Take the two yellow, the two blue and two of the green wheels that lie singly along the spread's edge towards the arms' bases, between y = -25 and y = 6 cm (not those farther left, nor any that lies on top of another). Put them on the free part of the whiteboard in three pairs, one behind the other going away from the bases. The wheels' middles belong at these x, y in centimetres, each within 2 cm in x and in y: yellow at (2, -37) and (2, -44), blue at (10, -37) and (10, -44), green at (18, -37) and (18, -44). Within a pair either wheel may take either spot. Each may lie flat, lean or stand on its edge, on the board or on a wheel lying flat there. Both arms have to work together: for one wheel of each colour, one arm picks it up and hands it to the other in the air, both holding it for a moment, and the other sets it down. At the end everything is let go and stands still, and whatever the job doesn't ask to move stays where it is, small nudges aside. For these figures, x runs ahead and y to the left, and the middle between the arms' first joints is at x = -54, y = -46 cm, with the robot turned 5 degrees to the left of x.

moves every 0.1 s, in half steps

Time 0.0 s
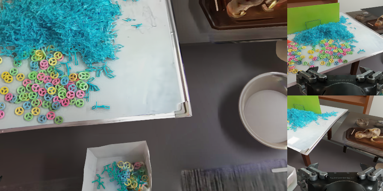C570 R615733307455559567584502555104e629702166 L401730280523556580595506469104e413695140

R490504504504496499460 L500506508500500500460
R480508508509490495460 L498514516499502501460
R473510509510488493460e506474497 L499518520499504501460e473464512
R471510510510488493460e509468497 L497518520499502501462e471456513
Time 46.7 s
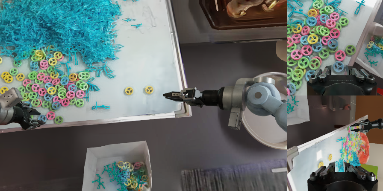C570 R516765345414548518451413500021e640697267 L415789328530593522550504414037e403644264

L501502501501500501482
L501502499500500500487
L500500500500500500494
L500500500500500500494
L500500500500500500493
L500488500
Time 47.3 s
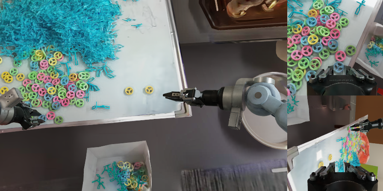C570 R516765345414548518451413500021e640697267 L416789328530593522550505414027e403644264

L500476500500500500504
L499468501
L497470500500500500490
L497470500
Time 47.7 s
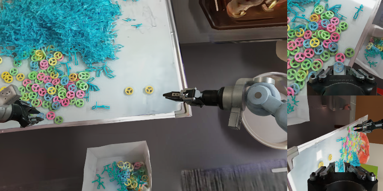C570 R516765345414548518451413500021e640697267 L416783328530593522550505414026e403641262

L496472498499500501504
L497482497
L499494499500500500490
hold
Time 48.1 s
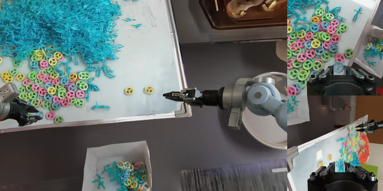C570 R516765345414548518451413500021e640697267 L416780328529593522550505414026e404639261

L499500499500500500504
hold
L533496518503506497500e509502513
L631484564509524486490e537510545
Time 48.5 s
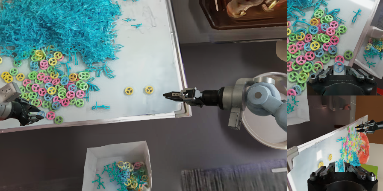C570 R516765345414548518451413500021e640697267 L421779331532592522547505412026e406639263

L763472602515544469490e574522584
L696480569512532478504e555518561
L741482543509538472500e564530566
L825470525508548456500e587548581
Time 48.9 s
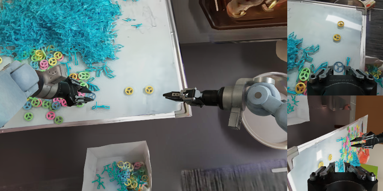C570 R516765345414548518451413500021e640697267 L470774344556581517522506403027e418644276

L757472508505538468490e570536560
L696476484502526473490e552534541
L655476484502520476504e541530532
L612484482499516484500e532518522
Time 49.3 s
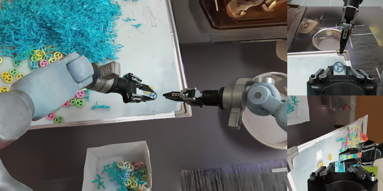C570 R516765345414548518451413500021e640697267 L510769341573568505503505400027e430650286

L520498501500502497490
L498498507
L500498503500500500504
hold
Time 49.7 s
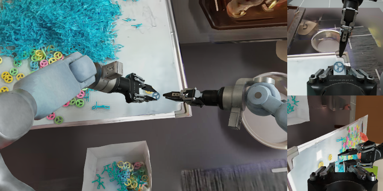C570 R516765345414548518451413500021e640697267 L511769342573568505502505400027e430651287

L500498503500500500490
hold
L501500499500500500504
R494502500
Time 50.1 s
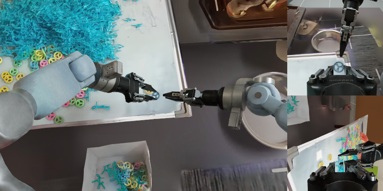C570 R516765345414548518451413500021e639697268 L511769342573568505502505400027e430651287

R490504501 L501500499500500500490
R489506502
R490506504 L500500500500500500504
R491508503
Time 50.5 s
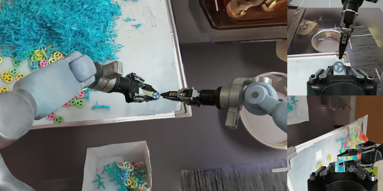C570 R514766345414548518451413500021e638698269 L511769342573568505502505400027e430651287

R491508503 L500498500500500500490
R493508501
R493508501e494492511 L500500500500500500504
R493508501e494490514
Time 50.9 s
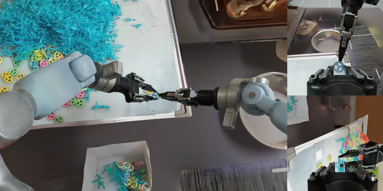C570 R512767345414548518451413500021e637698270 L511769342573568505502505400027e430650287

R491504503 L500500500500500500490
R490502504
R490504504 L500500500500500500504
R491504503
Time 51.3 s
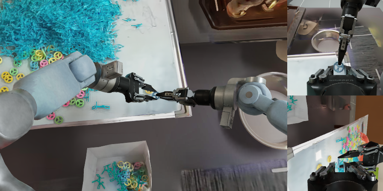C570 R510767346414548518451413500021e636697272 L511769342573568505502505400027e430650287

R494504503 L500500500500500500490
R499504501500500500478
R500504500500500500478 L500500500500500500504
R500502500501500499487
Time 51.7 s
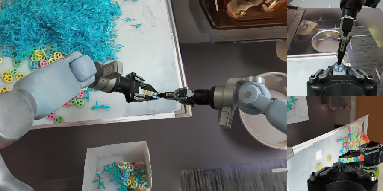C570 R510768346414548518451413500003e636698272 L511769342573568505502505400027e430650287

L500502500500500500490
hold
L500500500500500500504
hold
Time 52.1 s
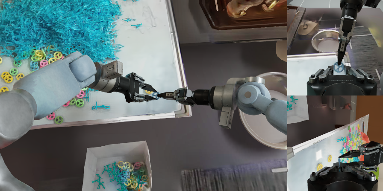C570 R510768346414548518451413500003e636698272 L511769342573568505502505400027e430650287

L500500500500500500490
hold
L500500500500500500504
L500500500500500500514
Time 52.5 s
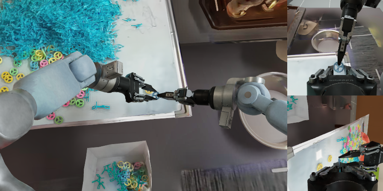C570 R510768346414548518451413500003e636698272 L511769342573568505502505400027e430650287

L500500500500500500512
L500500500500500500508
hold
hold
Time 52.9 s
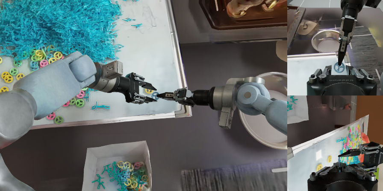C570 R510768346414548518451413500003e636698272 L511769342573568505502505400037e430650286

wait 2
L492492500
L483484499
L476478501
L475478499e471492484
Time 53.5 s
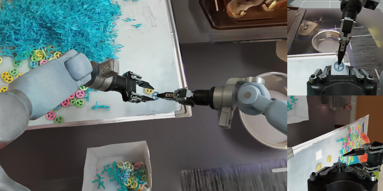C570 R510768346414548518451413500003e636698272 L508766342573568505502505400037e428649285

L475478499e471494484
L489484500
L499492501
hold
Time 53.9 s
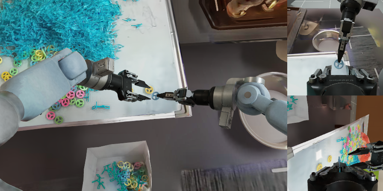C570 R510768346414548518451413500003e636698273 L506764342573568505502505400037e425648283

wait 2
R497504514499504499498e494502505
R487512548499516496498e482506519
R479520588497530491498e468512536
R475530608493538487498e455514548
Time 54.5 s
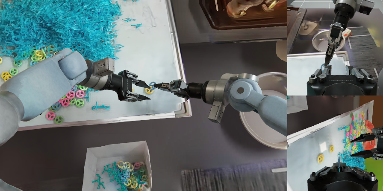C570 R507771359421553530447415510003e631699277 L506764342573568505502505400037e425648283

R479540613488544484498e446516553
R486544599482546481498e443514553
R489546570478540482498e443510548
R490534545479532487498e454506538
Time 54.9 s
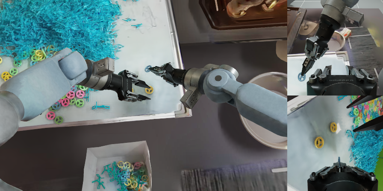C570 R505781376439567543445426537003e621702287 L506764342573568505502505400037e425648283

R499524525486520491498e471504522
R501510510496508496498e488502508
R504502504
hold
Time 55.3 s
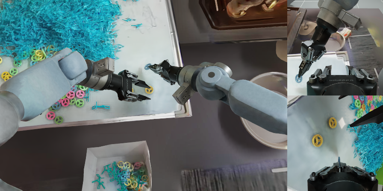C570 R505783379444570544445429543003e618702290 L506764342573568505502505400037e425648283

hold
hold
R501510499
R501520499
R501518499
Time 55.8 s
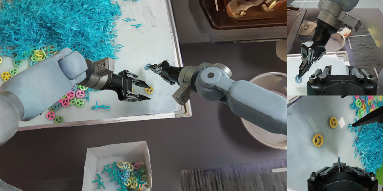C570 R505784379444570544445429543003e617703290 L506764342573568505502505400037e425648283

R501512499499500501514
R500504500499500501512
R501504499500500500509
hold
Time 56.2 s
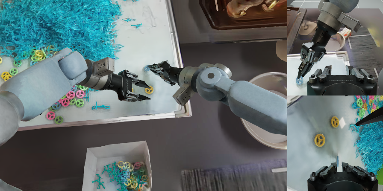C570 R505785379444570544445428543014e618703289 L506764342573568505502505400037e425648283

hold
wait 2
R504500493
R512500489
R514502489
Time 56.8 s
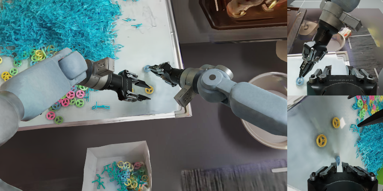C570 R506785378444570544445428543014e619703288 L506764342573568505502505400037e425648283

R512502492
R512492489499500499508
R515484486500500500508
R516476488500500500506
